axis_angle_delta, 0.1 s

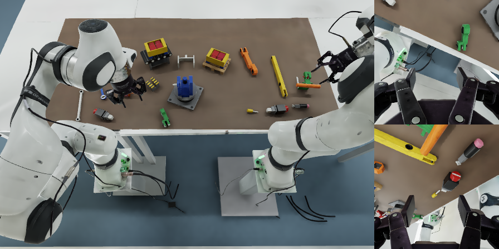R 325 -573 175, -9 55 -83, -89 -43 -19, 63. L 134 234 272, -3 -5 -100, 43 -90 3, 64. Camera -294 6 982, 42 2 -91, 1 -100 -2

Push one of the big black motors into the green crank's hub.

right position: -1.6 2.1 -2.4; rotation: 0.44 0.32 -0.84 7.6; gripper: 6.4
left position: -3.0 -0.3 0.2; rotation: 0.55 -0.81 0.21 9.8; gripper: 6.4
